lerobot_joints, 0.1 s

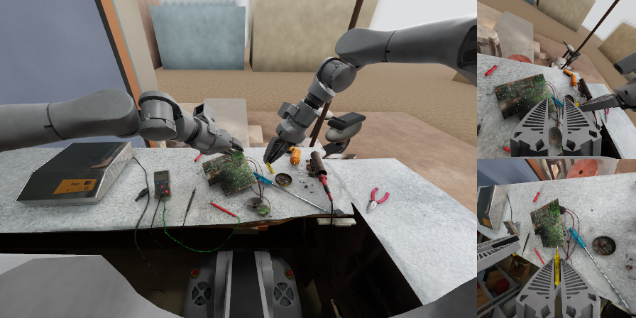R joints 23 -37 -115 -68 137 -70 -4, 299 -88 180, 1 44 -90, 32 -85 -42, 12. L joints 11 72 83 -135 -131 11 44, 309 33 218, 61 -47 -65, -19 -87 45, 35. Base. Camera -231 25 573, 81 0 -59, 0 -100 1
{"right_j1.pos": 22.6, "right_j2.pos": -37.4, "right_j3.pos": -115.4, "right_j4.pos": -68.2, "right_j5.pos": 137.2, "right_j6.pos": -70.1, "right_j7.pos": -4.3, "right_grip.pos": 10, "left_j1.pos": 10.5, "left_j2.pos": 71.5, "left_j3.pos": 82.7, "left_j4.pos": -135.1, "left_j5.pos": -131.2, "left_j6.pos": 10.8, "left_j7.pos": 43.6, "left_grip.pos": 29, "forward.pos": 0.0, "left.pos": 0.0, "turn_left.pos": 0.0}

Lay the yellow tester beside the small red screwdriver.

{"right_j1.pos": 26.3, "right_j2.pos": -40.6, "right_j3.pos": -122.0, "right_j4.pos": -74.8, "right_j5.pos": 160.3, "right_j6.pos": -57.9, "right_j7.pos": -21.1, "right_grip.pos": 4, "left_j1.pos": 14.2, "left_j2.pos": 70.7, "left_j3.pos": 83.1, "left_j4.pos": -142.2, "left_j5.pos": -129.0, "left_j6.pos": 0.6, "left_j7.pos": 46.3, "left_grip.pos": 35, "forward.pos": 0.0, "left.pos": 0.0, "turn_left.pos": 0.0}
